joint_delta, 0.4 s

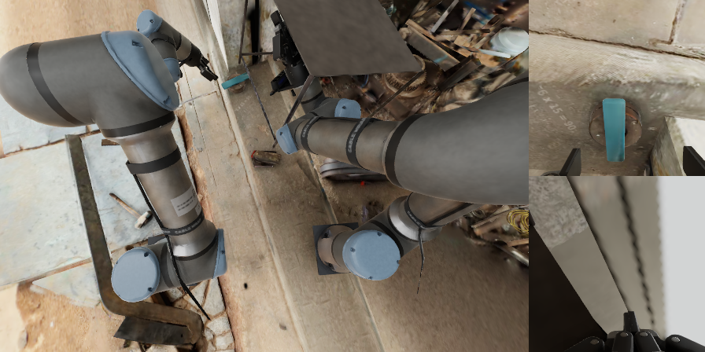R joints -64 -108 -128 -83 -100 26, 591 -81 641, 59 49 64, -76 61 23, 0. L joints -80 -135 -88 -38 62 -107, 755 148 277, 21 -44 -88, 91 42 1, 87. Camera 81 -1 1054, 24 -5 -97, -7 -100 4

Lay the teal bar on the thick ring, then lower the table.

R510485501515493476501 L500502499499499500501
